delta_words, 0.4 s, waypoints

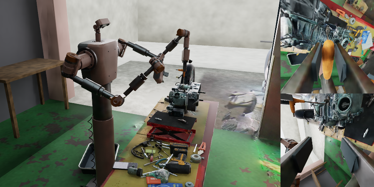R 166 523 1766, 30 61 74, -19 79 -58, 47. L 357 516 1966, -6 96 -27, -4 -27 -96, 19. Camera 1049, 0 34 94, 100 0 0

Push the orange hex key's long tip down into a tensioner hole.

R right 1 up 4 away 1 tipaway 0 open 1 L left 2 down 4 tipaway 0 close 14
